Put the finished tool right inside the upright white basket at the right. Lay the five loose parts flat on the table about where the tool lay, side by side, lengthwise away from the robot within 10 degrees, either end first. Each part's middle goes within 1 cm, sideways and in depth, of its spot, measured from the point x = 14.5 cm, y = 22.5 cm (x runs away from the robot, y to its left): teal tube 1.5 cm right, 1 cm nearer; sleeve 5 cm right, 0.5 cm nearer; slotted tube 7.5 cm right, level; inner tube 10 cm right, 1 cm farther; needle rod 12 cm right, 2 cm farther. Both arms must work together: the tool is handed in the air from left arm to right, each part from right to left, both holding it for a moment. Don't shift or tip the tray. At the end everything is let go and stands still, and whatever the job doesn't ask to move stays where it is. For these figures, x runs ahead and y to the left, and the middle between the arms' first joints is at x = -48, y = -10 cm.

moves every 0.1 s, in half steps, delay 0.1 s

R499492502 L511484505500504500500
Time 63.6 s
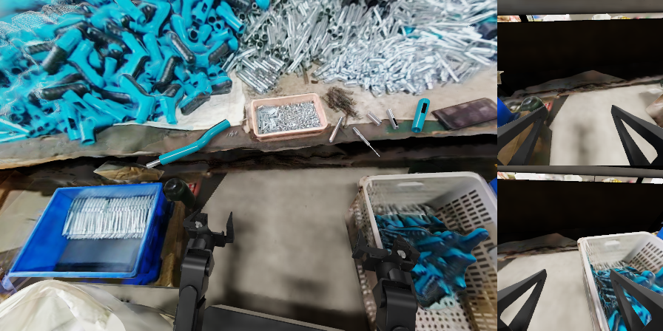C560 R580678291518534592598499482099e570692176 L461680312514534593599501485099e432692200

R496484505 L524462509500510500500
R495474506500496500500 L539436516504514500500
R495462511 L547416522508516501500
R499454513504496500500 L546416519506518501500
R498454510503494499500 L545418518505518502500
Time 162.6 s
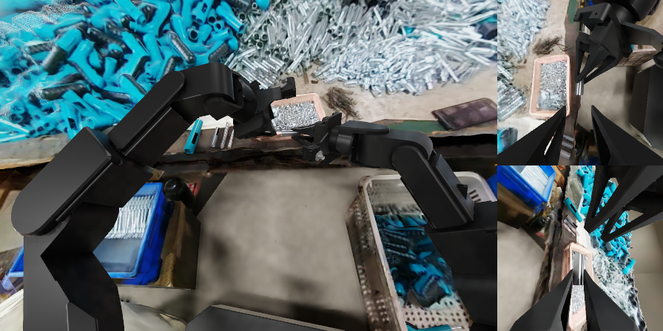C560 R519617337424538552500419559016e603612255 L508608335553583519506519402038e422579280

R486460492507496503490 L523522504
R484460491507494503490 L519520502498504499500
R488472492505496502490 L514514502
R495484498 L515514505
R498492499 L518514504
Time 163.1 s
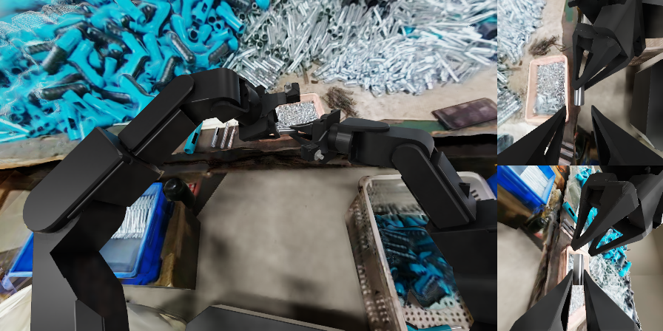C560 R517613336423537552498417556016e602610255 L510612336553583518505518402038e424581281

R500494500 L519516502501504503500
R500494500 L516514499
R500494500 L513508500
R500496500 L511504501
L511504501
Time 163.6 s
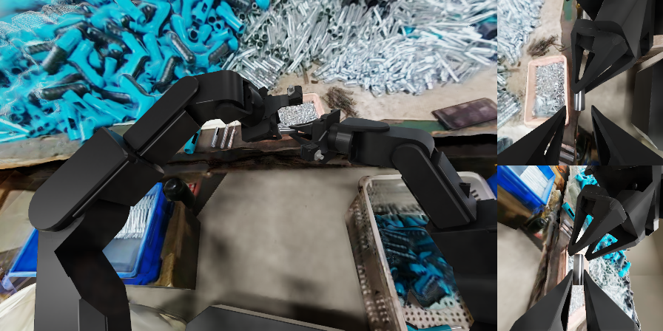C560 R517613336423536552499417556016e602610255 L511613336553583518503519402038e426581282

L511504501
L513504500
L510504498
L504504500
hold
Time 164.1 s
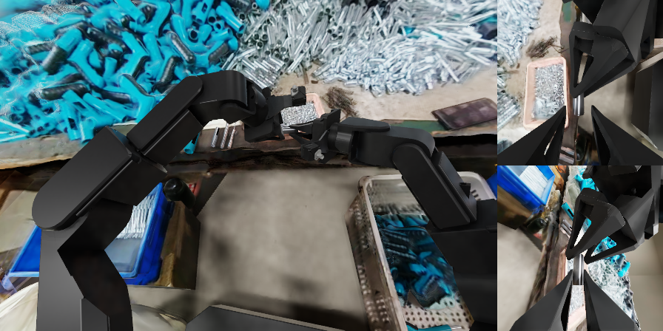C560 R517613336423536552499417556016e602610255 L512613336553583518503519402038e427581282

hold
hold
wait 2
L504502502
L505506502
L506508501499502497500
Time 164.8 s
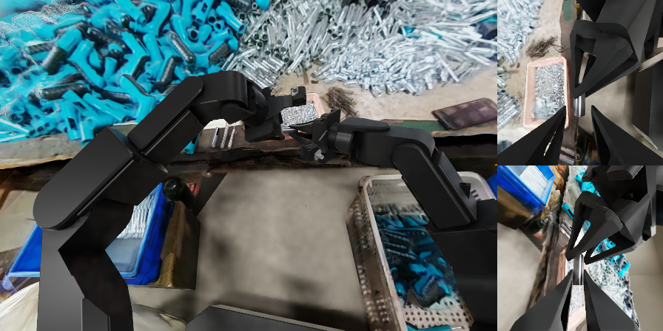C560 R517613336423536552499417556016e602610255 L513614336553583518503519402038e427582282

L504508500
hold
hold
L502496501500500500462
L500496500500500500462
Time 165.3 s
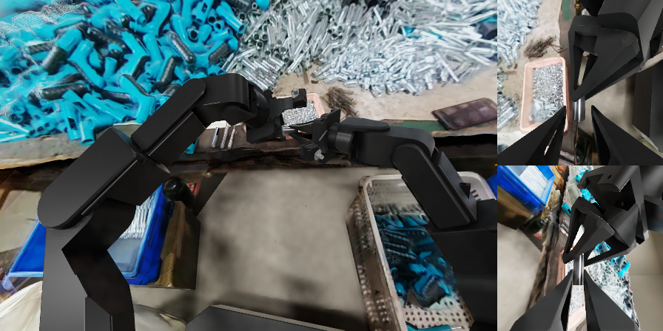C560 R517613336423536552499417556016e602610255 L513616336553583517502518402023e428582283

L500496500501500498477
L500496500501500498485
L500496500500500500485
L500496500500500500485
L500496500
L500496500
R500500500500500500524
R500500500500500500524
R500500500500500500520
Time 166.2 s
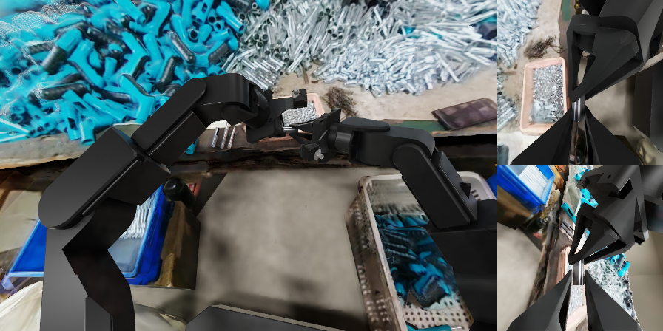C560 R517613336423536552499417556035e602610255 L513616336553583517502519402016e428582283

hold
hold
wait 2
R513494491
R528488482
R554480474 L482498501
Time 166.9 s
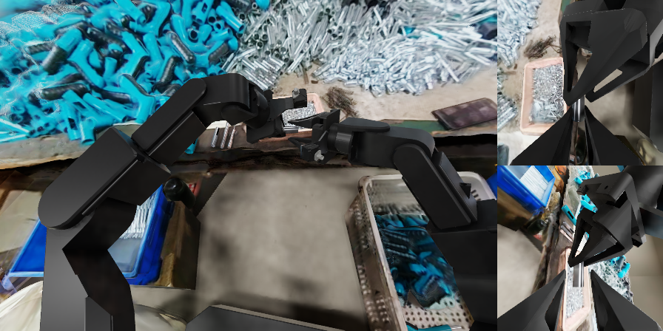C560 R517611334421535550498417556038e604610254 L513616336553583517502519402016e427583283

R574476472 L465494499500498500490
R563478478 L464492501
R555476475501502498532 L446492508499482497490
R557472467501500498532 L441492508497472497490
R550474481503504497518 L457496498501486498490
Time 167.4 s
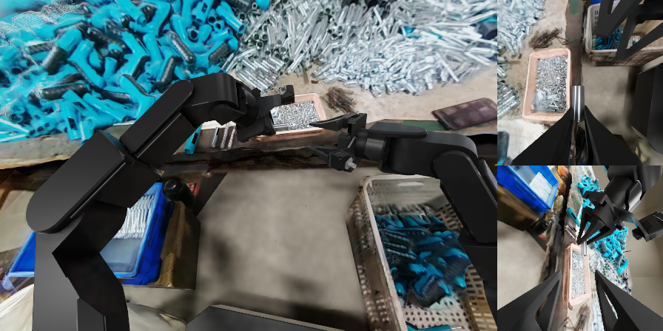C560 R529607326421537550498418557067e612609247 L504615339551583522514517402016e421583281

R545478488503506499500 L464498501499482497490
R535482481 L463502505497470497490
R539484482 L453506503497468497490
R539484491 L444508507497464497490e452520480
R522490495 L449510505495466498490e461520484
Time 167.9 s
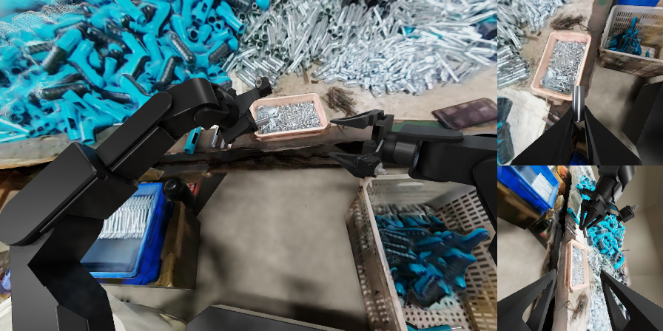C560 R537604322422536551499418557068e618608242 L493615342545582534542514410016e412584277

R514492498 L458512501494468495490
R513494501 L454508505495466496490
R514494502 L452508504497466497490
R514494502 L451510506497466497490
R514494502 L454514505495468498490
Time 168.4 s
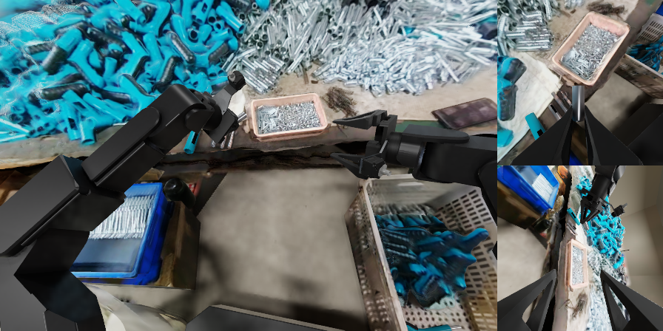C560 R537603322422536551499418557068e618607242 L482616345536582544569508429016e405586274

R512496503 L453514507495466498490
R506498501 L449514510495464498490
L448516507495466498490
L448516509496466498490
L448520509495464498490
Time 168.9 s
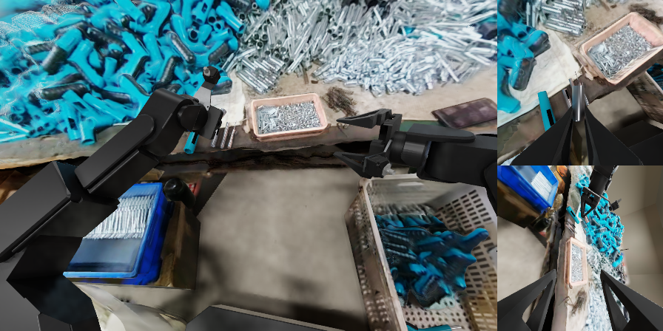C560 R538603322423536552499417556068e619607241 L471617349523583551589503455016e403587272

L450520508494464499490
L453532507494468499490
L460538506496474500490
L465540504496478500490
L478538501497488501490
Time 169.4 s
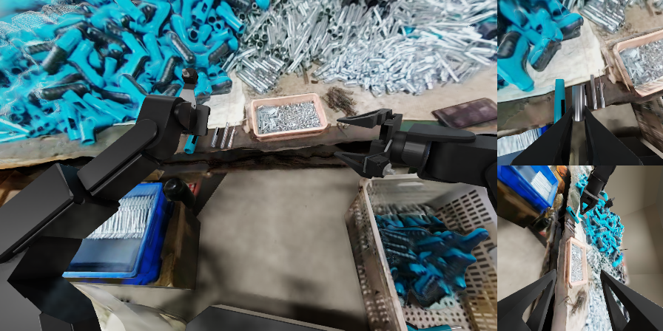C560 R538603322423536552499417556068e619607241 L461622351511585552598499482016e402588272

L487532499
L488532497
L488530497
L488528497e495500498
L488526497e495500496
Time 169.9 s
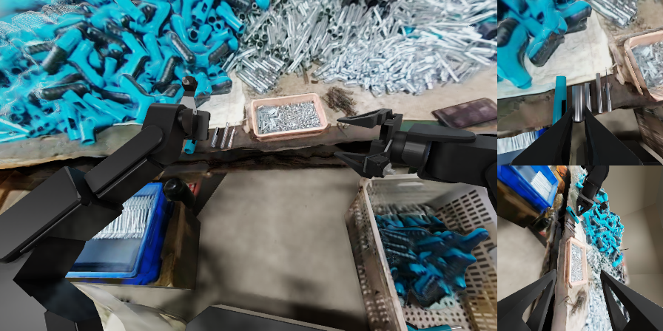C560 R538603322423536552499417556068e619607241 L461628352510584553598499483016e402590273

L487522494
L490512498500498500490
L490510498
L491510496
L491510496
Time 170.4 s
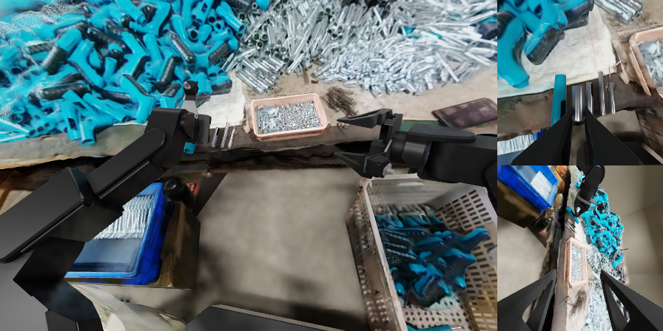C560 R538602322423536552499417556068e619607241 L460629351510585552599499483016e402590273

L491508496
L491510496
L491510496
L493508497
L498504499
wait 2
L498514499
L498528499
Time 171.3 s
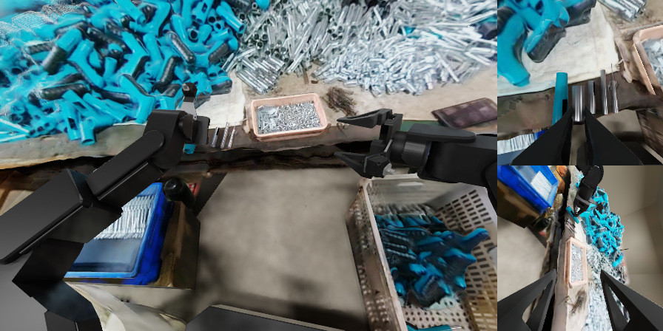C560 R538602322423536552499417556068e619607241 L459631351509585553599499483015e402591272

L498538499
L498536499
L498528499
L498524499
L498518499
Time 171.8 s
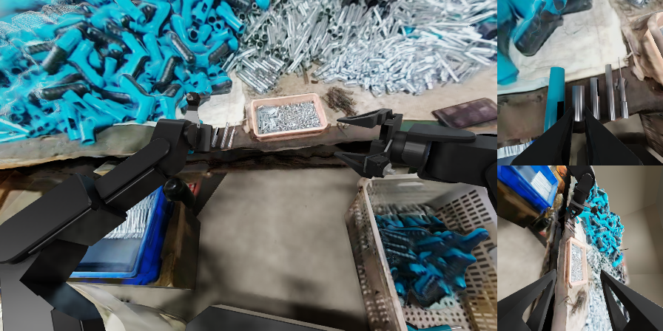C560 R538602322423536552499417556068e619607241 L459639351509585552599499483015e401595273

L498514499
L500506500
L500506500
L498506499
L498506499
L498506499497498501514
L498506499497498501508
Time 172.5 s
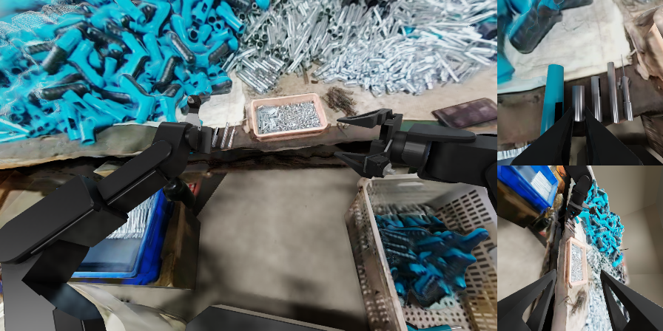C560 R538602322423536552499417556068e619607241 L459640351509585552599499483016e401596273

L500506500500500500506
L503504499
L500506500
L498506499
L500490500
L501476498
L501444498
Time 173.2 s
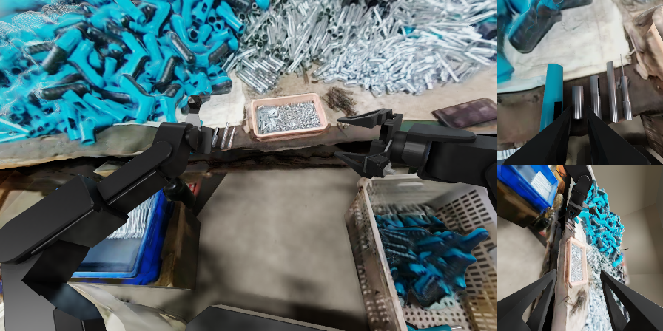C560 R538602322423536552499417556068e619607241 L459640350509585551599499483023e401594272

L500412500
L502382501507500499540
L501372494508500497540
L501396492508500497540e495458487
L499420493507500499523
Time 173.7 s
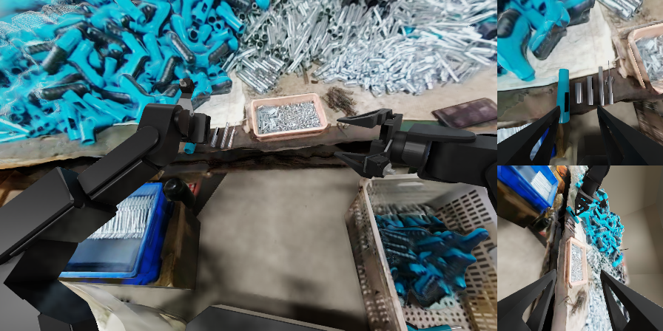C560 R538602322423536552499417556068e619607241 L459622348508587549599500484068e401587271

L499446497507500499511
L502456501510500498500
L502464501508500497500
L502468501508502497500
L501468503508502497500
